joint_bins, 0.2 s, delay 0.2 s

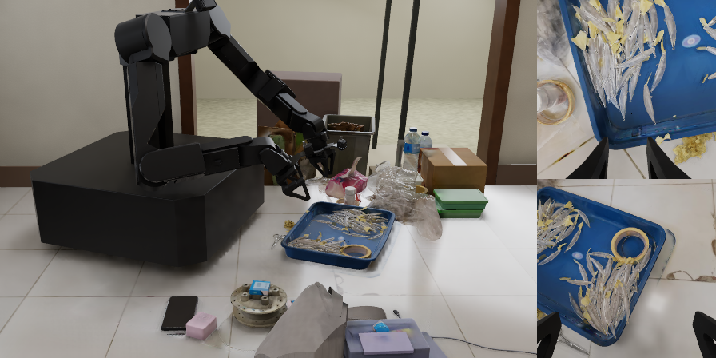R joints -16 23 41 -98 -34 -15 52, 437 -86 245, 56 37 -74, 43 -89 -12, 99. L joints 25 -41 -56 90 48 26 -56, 421 259 177, 34 -3 -94, -25 -97 -6, 28. Camera 904 -1666 876, -32 88 -34, 94 34 0

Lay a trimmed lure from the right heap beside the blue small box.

120 133 142 131 115 121 134 253 128 128 128 128 128 128 128 75
